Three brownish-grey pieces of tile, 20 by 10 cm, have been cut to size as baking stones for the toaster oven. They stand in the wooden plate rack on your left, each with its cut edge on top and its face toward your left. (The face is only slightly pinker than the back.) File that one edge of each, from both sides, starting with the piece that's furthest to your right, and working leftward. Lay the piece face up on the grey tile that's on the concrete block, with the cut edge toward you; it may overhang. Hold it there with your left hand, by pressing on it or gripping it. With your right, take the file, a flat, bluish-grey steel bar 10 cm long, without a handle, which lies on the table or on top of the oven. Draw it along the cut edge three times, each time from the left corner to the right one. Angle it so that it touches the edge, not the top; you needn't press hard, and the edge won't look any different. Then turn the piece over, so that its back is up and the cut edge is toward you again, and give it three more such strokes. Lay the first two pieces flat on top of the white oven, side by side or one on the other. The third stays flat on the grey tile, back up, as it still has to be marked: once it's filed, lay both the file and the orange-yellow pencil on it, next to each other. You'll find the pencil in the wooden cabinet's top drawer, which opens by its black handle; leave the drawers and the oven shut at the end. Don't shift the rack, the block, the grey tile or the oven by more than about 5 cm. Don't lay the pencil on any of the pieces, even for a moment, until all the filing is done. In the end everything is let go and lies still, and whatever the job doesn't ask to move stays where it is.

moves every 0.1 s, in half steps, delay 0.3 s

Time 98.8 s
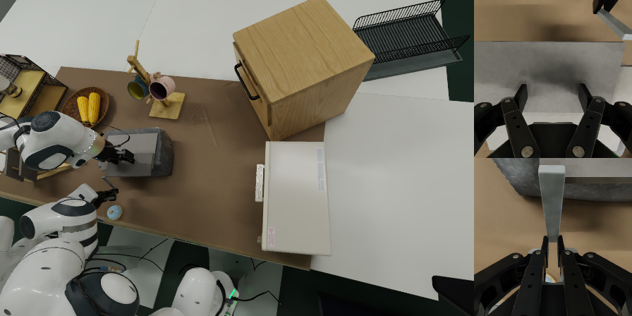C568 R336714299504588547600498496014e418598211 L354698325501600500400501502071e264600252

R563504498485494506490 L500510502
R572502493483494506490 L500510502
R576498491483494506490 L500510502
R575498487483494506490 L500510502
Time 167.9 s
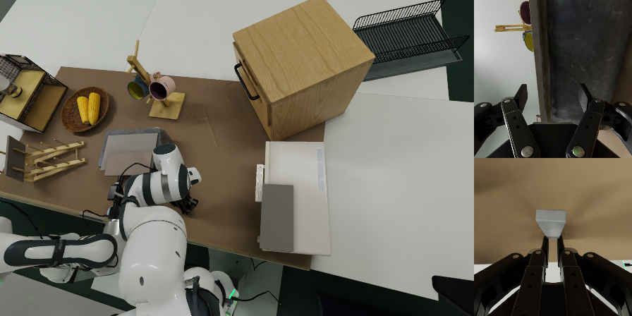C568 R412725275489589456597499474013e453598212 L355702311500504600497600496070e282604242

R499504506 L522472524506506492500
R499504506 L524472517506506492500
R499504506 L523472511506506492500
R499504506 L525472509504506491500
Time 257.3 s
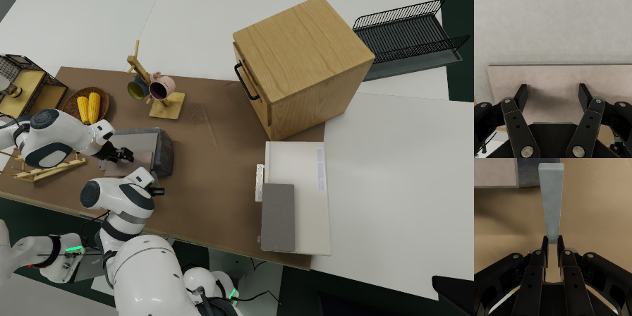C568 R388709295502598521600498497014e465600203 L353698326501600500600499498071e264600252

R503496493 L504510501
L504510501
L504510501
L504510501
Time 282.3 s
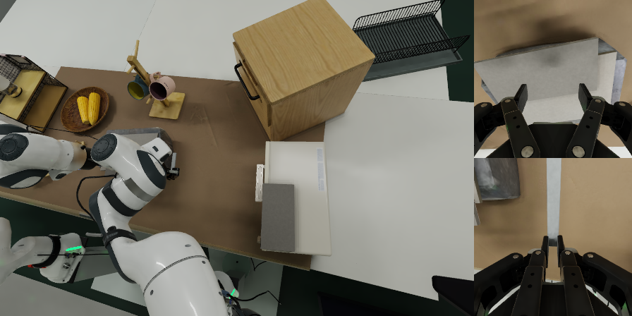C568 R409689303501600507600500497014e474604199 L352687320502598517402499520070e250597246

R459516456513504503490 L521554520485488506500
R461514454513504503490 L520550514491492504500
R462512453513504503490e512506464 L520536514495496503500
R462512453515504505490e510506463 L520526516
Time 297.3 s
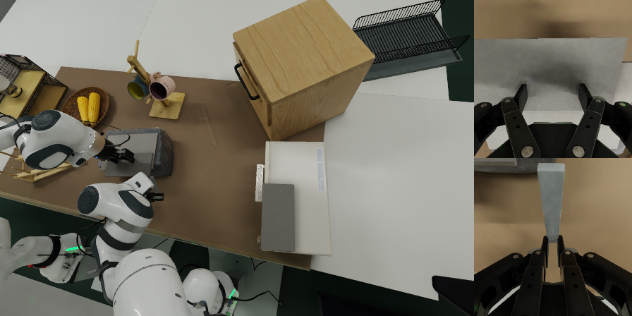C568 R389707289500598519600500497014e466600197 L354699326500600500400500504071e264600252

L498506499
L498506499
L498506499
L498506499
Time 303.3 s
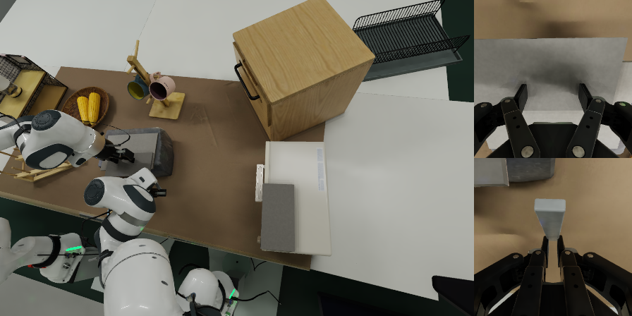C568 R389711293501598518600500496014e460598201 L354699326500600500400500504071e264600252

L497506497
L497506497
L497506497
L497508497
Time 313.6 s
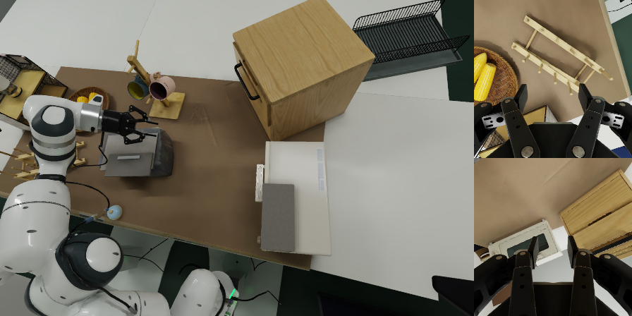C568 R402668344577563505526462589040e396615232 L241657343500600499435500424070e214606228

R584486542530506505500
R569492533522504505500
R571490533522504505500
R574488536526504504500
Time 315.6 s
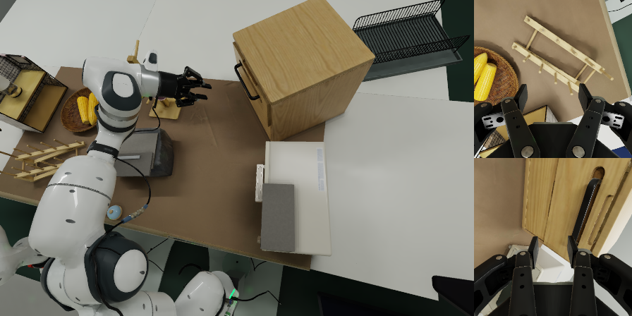C568 R454654369573565522554426540040e413608235 L241657343500600500435500424070e214606227

R568500544520506508500
R568514544515502505500
R563528543510500500500
R555538541506498499500
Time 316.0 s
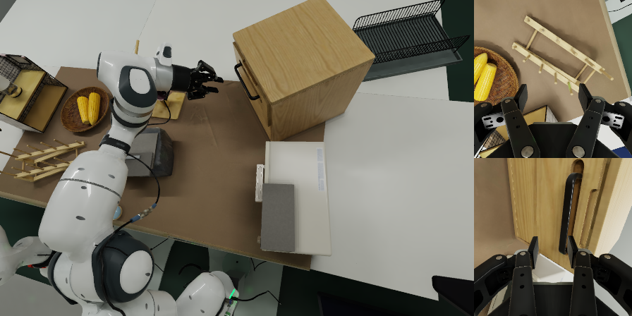C568 R464653373572565525559425529040e416608237 L241657343500600500435500424070e214606227

R545544537
R534540533501496496500
R528534531501494496500
R523530528501494498500
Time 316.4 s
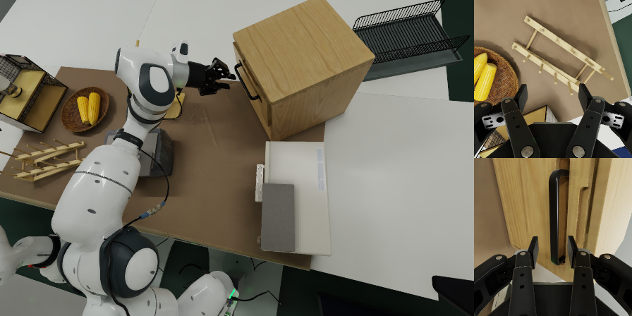C568 R474655377571566526562425523040e418610240 L241657343500600500435500424070e214606227

R518526525501494498500
R515520521500494500500
R513518520500494500500
R513518520500494500500
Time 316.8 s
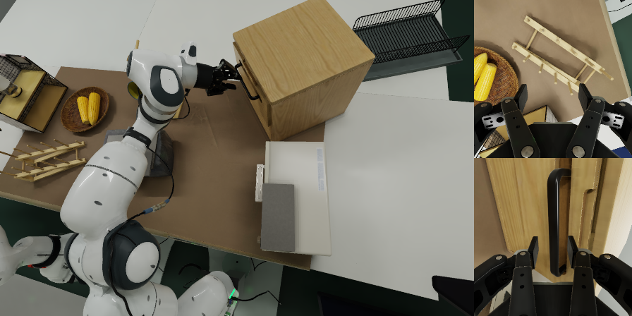C568 R478659379571565526561424522040e417612243 L241657343500600500435500424070e214606227

R515518521500492498500
R515520521500492498500
R513518520500492498500
R508516519500492498500
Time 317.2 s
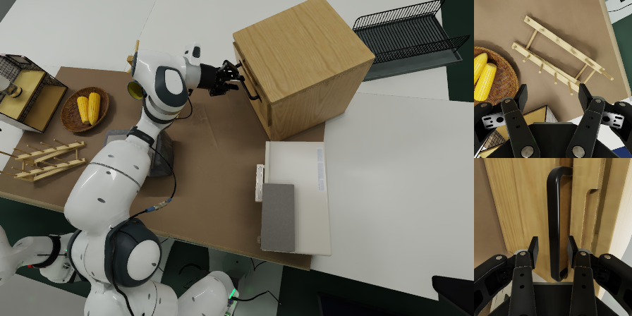C568 R480661380571565526562424522040e418612244 L241657343500600500435500424070e214606227

R504512518500492498500
R504510516500492498500
R503510514500492498500
R503510514500494498500
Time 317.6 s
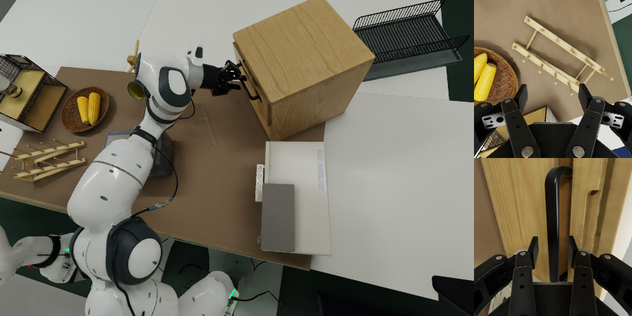C568 R481662380571565526561424522040e418613245 L241657343500600499435500424070e214606227

R502510510498494499500
R503508505
R501504504
hold
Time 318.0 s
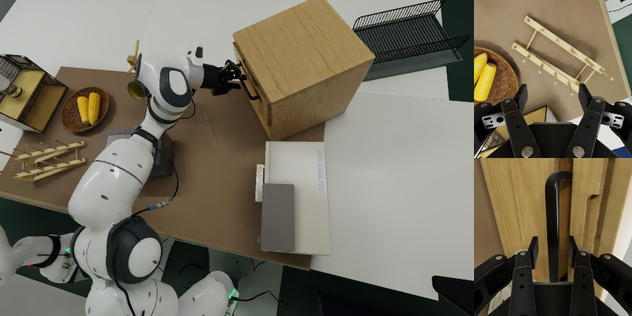C568 R481663382571564527561424522040e418613245 L241657343500600500435500424070e214606227

hold
R498498499500500502460
R498498499500500502460
R500498498500500502460
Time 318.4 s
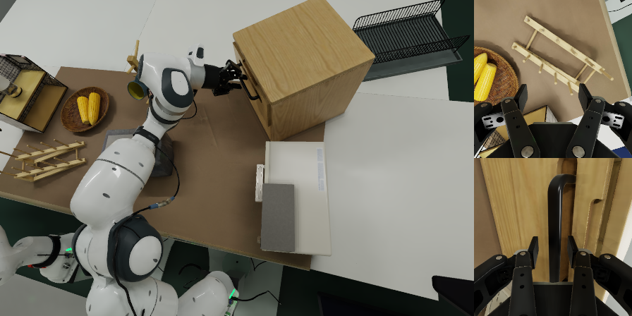C568 R482664383571564528560423524040e418614246 L241657343500600500435500424070e214606227

R500498498500500500477
R497500497500500500484
R497500497500500500484
R470500486500500500485
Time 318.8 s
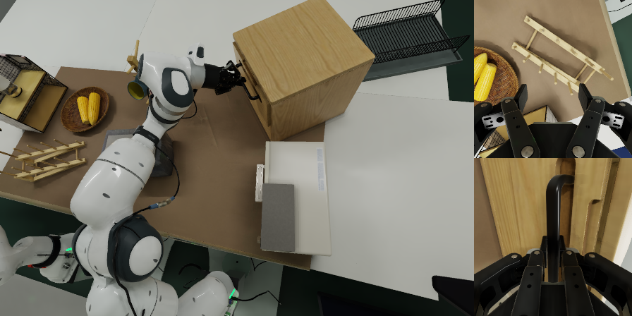C568 R482663383571564528560423524016e418614246 L241657343500600500435500424070e214606227

R443500474
R434500472
R411500463
R400500458
R409500462
R406498458
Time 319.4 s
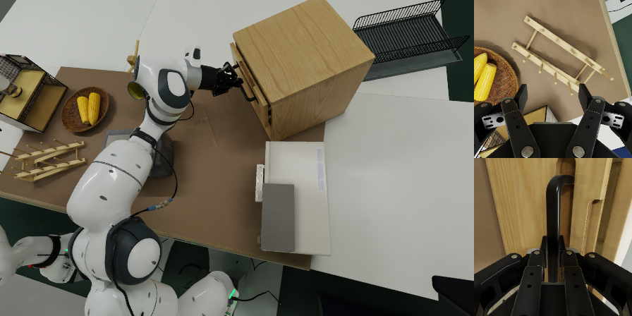C568 R478663381571565528560424524016e417612244 L241657343500600500435500424070e214606227

R404498459
R418498464
R413498461
R408498460
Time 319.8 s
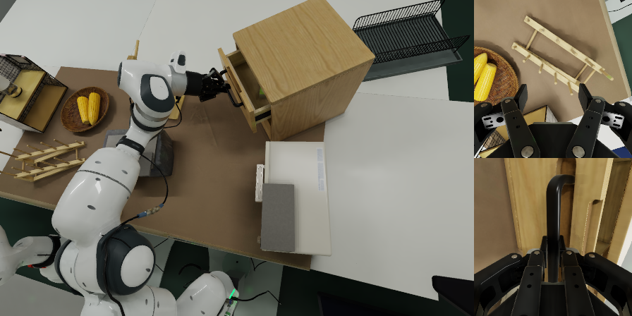C568 R467663377571565528560424524016e415610239 L241657343500600500435500424070e214606227

R420498465
R417498462
R420498463
R424498464
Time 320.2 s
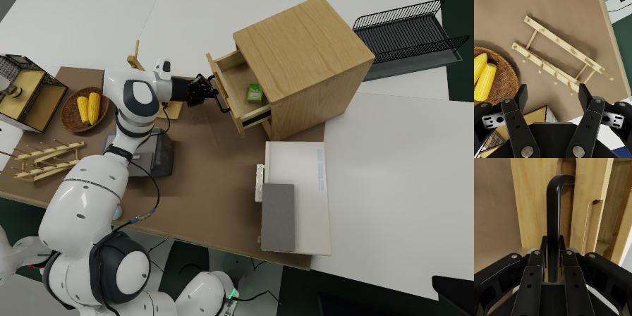C568 R455663372571565528560424525016e414608235 L241657343500600500435500424070e214606227

R442498472
R449498475
R456496477
R458496479
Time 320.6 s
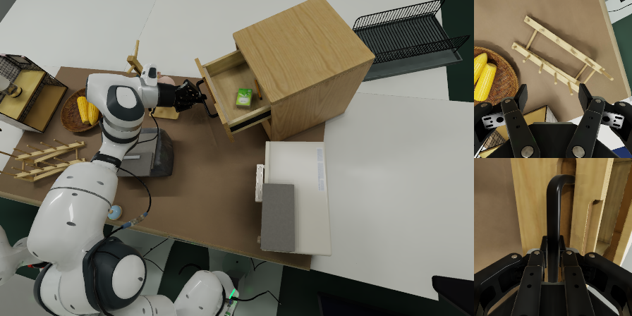C568 R445663368571565528560424525016e413606231 L241657343500600500435500424070e214606227

R460496478
R462496480
R467496481
R469496483
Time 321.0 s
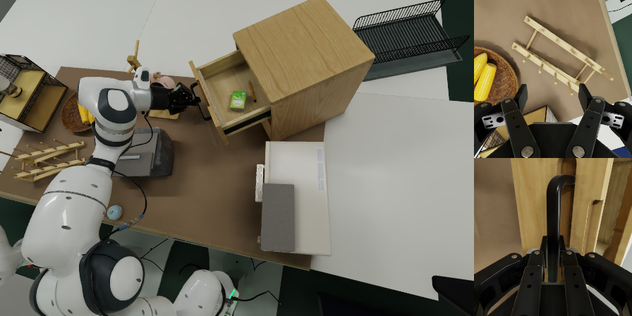C568 R440663366571565528560424525016e412606230 L241657343500600500435500424070e214606227

R469496483
R471496482
R476496485
R480496486
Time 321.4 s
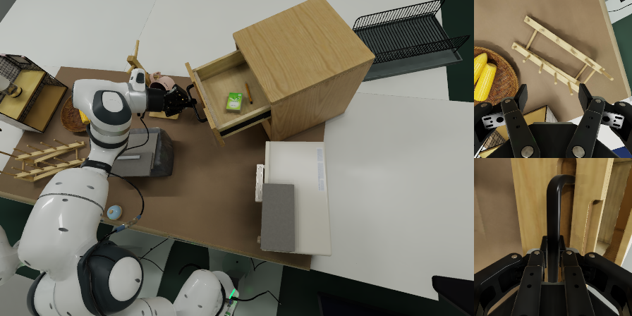C568 R437663365570565528560424525016e412606229 L241657343500600500435500424070e214606227

R485496489
R487496489
R488496491
R488496491
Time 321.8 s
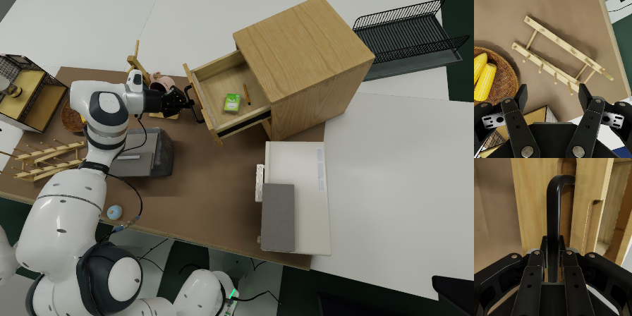C568 R435663364570565528560424525016e411606229 L241657343500600500435500424070e214606227

R489496490
R494496493
R501496494
R505496497
R510496498
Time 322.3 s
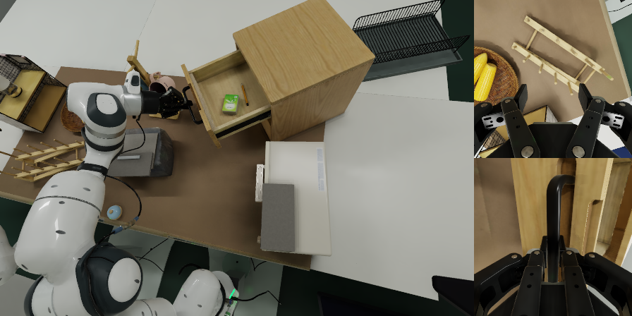C568 R433663363570565528560424525016e411605228 L241657343500600500435500424070e214606227

R510496498
R510496498
R510496498
R510496498
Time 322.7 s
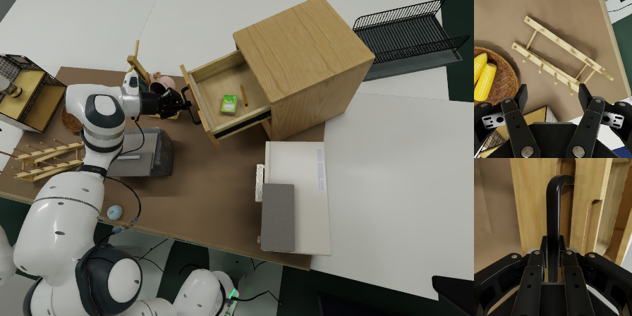C568 R432663363571564529560424524016e411605227 L241657343500600500435500424070e214606227

R510496498
R510496498
R489496490
R474496484
R461496480
R462496480
R460496478
R464496480
R467496481
R469496483
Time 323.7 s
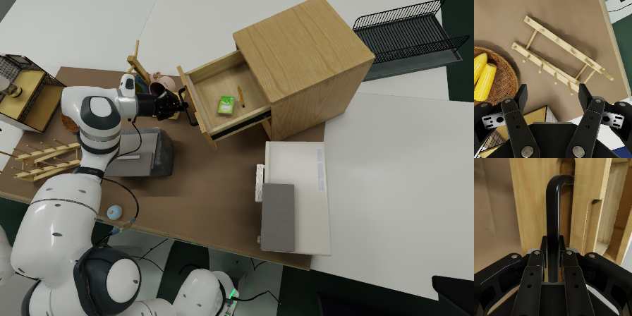C568 R429663362571564529560423524016e411605227 L241657343500600500435500424070e214606227

R471496482
R472496484
R472496484
R474496484
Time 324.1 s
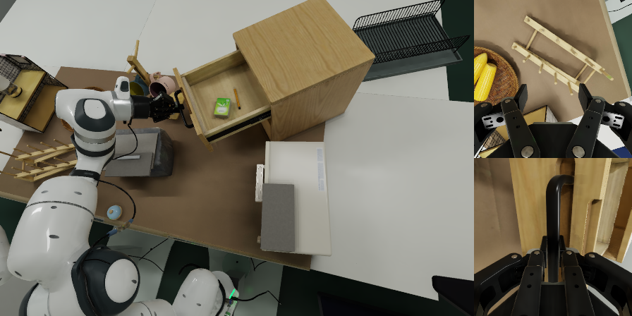C568 R425663360571564529560423523016e410605226 L241657343500600500435500424070e214606227

R478496487
R483496488
R485496489
R488496491
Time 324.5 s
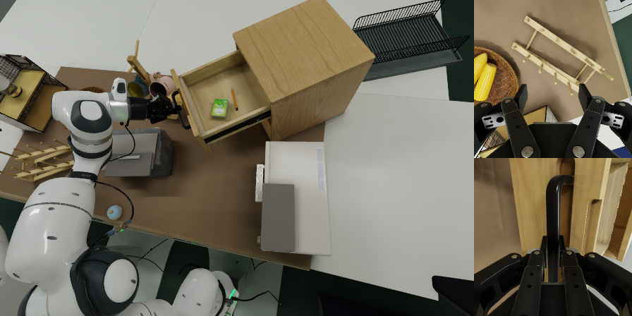C568 R423663359571564530560423523016e410605226 L241657343500600500435500424070e214606227

R488496491
R488496491
R488496491
R488496491
R488496491
R488496491
R488496491
R489496490
R492496492
R496496493
R499496494
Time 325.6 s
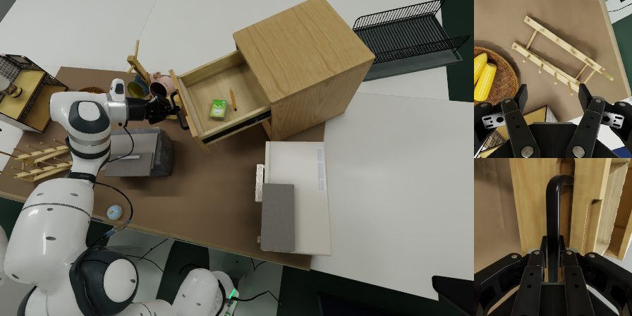C568 R422663359571564529560423523016e410605225 L241657343500600500435500424070e214606227

R499496494
R499496494
R499496494
R499496494
R499496494
R499496494
R499496494
R499496494
R499498496498502500514
R500500498498502500510
R497498497498502500510
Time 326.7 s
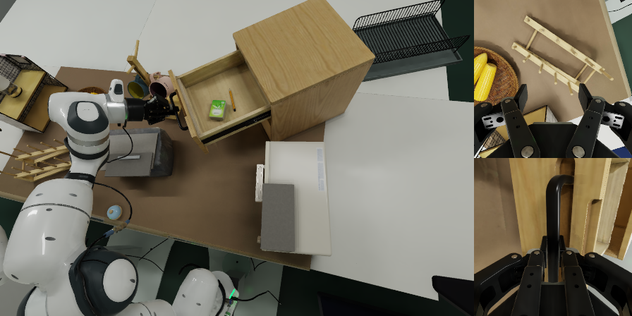C568 R421663359571564529560423523016e410605225 L241657343500600500435500424070e214606227

R490496502
R470484503
R452472499
R435436495502496510500
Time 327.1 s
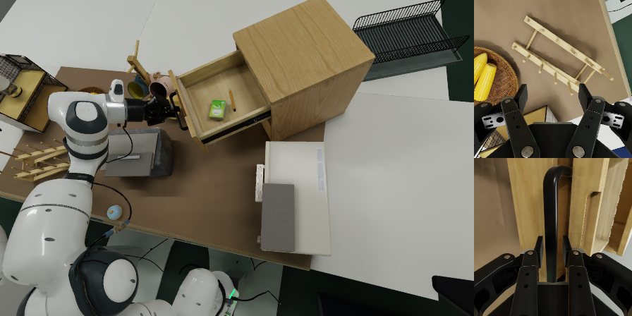C568 R422663357572564527559423523027e410605225 L241657343500600500435500424070e214606227

R426406492502496518500
R467412510503496530500
R510432526501494541500
R541460536499494541500
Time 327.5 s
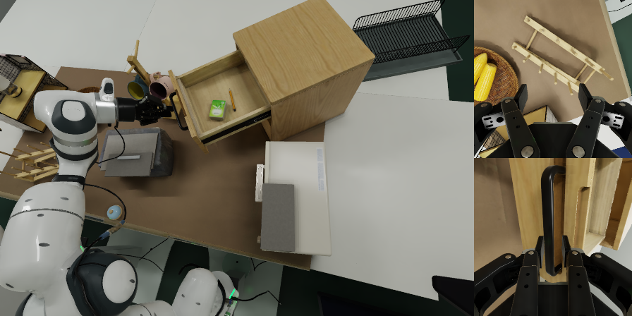C568 R417656354572564527560423522026e411604224 L241657343500600500435500424070e214606227

R566484546499494539500
R570500556502492536500
R570510564504490536500
R549514559504490528500
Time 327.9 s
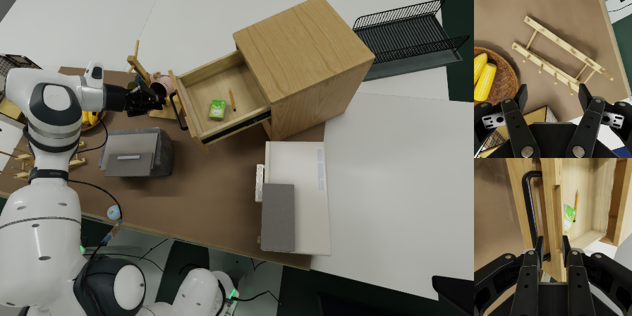C568 R419644353562574526572434519026e416602223 L241657343500600500435500424070e214606227

R551514560504490528500
R554514563507490529500
R565510569507492531500
R558506565508492525500
